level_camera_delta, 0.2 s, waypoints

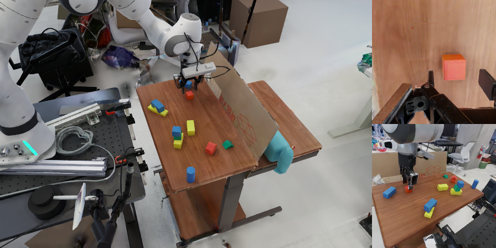R 11 792 948, -1 100 0, -93 -1 -38, 60. Camera 837, 0 73 68, 100 1 0

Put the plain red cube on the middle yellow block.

R500502500500500500501
